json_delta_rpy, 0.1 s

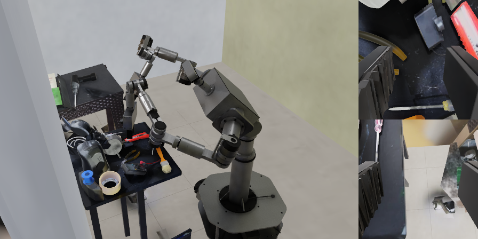R 680 -249 150, 55 12 -83, 21 -98 0, 59. L 690 11 104, 6 -4 -100, -29 -96 3, 38. Base. Camera 736 1565 1246, -16 -81 -56, -98 20 0

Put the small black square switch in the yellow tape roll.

{"left": {"position": {"x": 2.8, "y": -3.9, "z": -5.7}, "rotation": {"roll": 0.4, "pitch": -0.7, "yaw": 4.8}}}
